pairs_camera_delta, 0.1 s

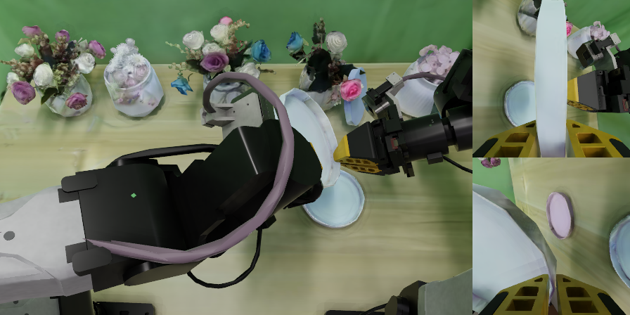R 160 -2 501, -86 23 46, 51 43 75, 4. L 76 4 421, 55 -28 78, 72 -31 -62, 16. Camera 575, -1 -47 -88

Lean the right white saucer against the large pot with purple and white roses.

R: position x=+0 y=+0 z=+0 grip=+16 | L: position x=-1 y=-1 z=+0 grip=-16
